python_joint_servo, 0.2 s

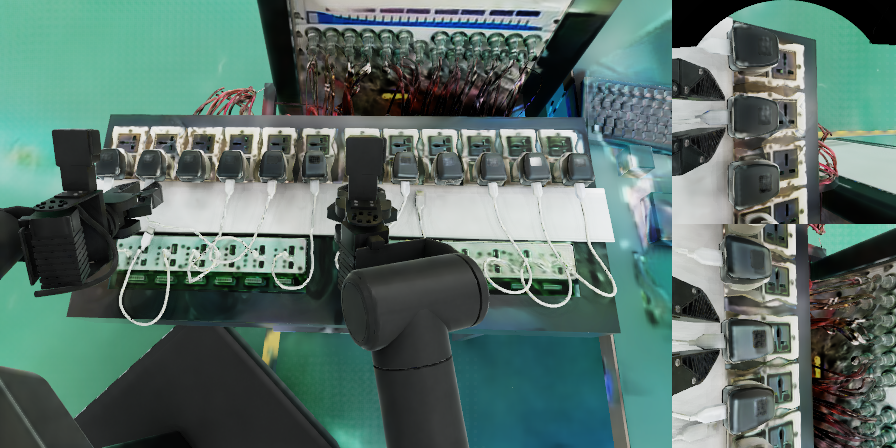R joints -34 -26 50 -108 -59 62 -23, 469 44 58, 47 47 -75, 70 -71 0, 26. L joints 50 18 -8 -146 52 20 74, 211 299 46, 44 47 -77, 72 -69 -1, 27. Camera 229 -148 724, 24 26 -94, 73 -68 0
right.servo_j([-0.602, -0.456, 0.871, -1.889, -1.026, 1.075, -0.404])
right.gripper.move(0.026)
left.servo_j([0.868, 0.319, -0.134, -2.556, 0.900, 0.346, 1.285])
left.gripper.move(0.027)

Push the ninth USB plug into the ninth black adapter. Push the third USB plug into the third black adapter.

right.servo_j([-0.603, -0.453, 0.872, -1.887, -1.023, 1.074, -0.400])
right.gripper.move(0.027)
left.servo_j([0.861, 0.318, -0.137, -2.555, 0.904, 0.347, 1.287])
